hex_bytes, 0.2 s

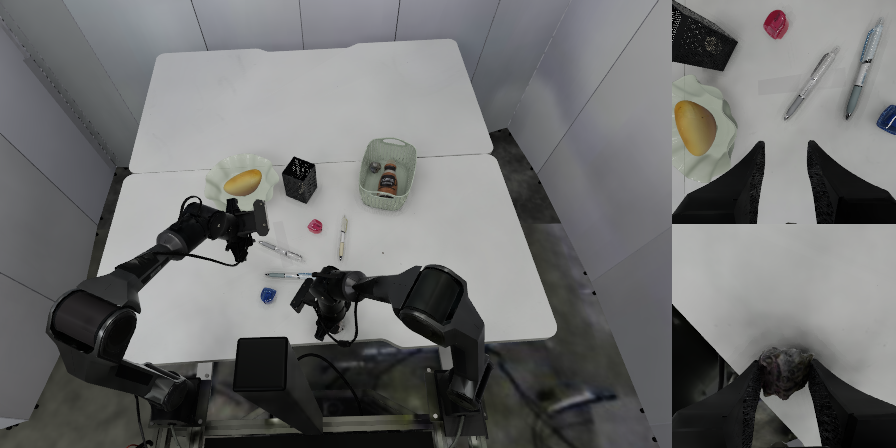R -15 942 287, 4 100 -4, 47 1 88, 37. L -222 811 466, 15 91 39, 18 36 -92, 33. Camera 963, -1 86 52, 100 1 0

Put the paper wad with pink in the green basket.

7FB800765800800800FFF800800800800800800ACD
